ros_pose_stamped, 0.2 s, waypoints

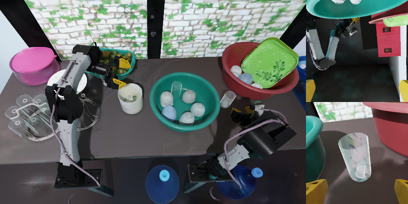R 283 -505 98, 95 19 -26, 15 -98 -14, 75. L 396 74 263, -18 -96 -23, 97 -21 13, 93. Camera -147 -27 854, 55 -3 -84, -4 -100 0
right_pose: {position: {x: 0.2828, y: -0.5054, z: 0.0983}, orientation: {x: -0.795, y: -0.018, z: -0.598, w: 0.104}}
right_gripper: {position: 0.0751}
left_pose: {position: {x: 0.3962, y: 0.0742, z: 0.2633}, orientation: {x: 0.635, y: 0.458, z: -0.452, w: 0.427}}
left_gripper: {position: 0.0929}

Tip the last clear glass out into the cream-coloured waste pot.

right_pose: {position: {x: 0.2933, y: -0.4982, z: 0.0997}, orientation: {x: -0.785, y: -0.060, z: -0.610, w: 0.091}}
right_gripper: {position: 0.0746}
left_pose: {position: {x: 0.3959, y: 0.0742, z: 0.2633}, orientation: {x: 0.635, y: 0.458, z: -0.452, w: 0.427}}
left_gripper: {position: 0.0940}
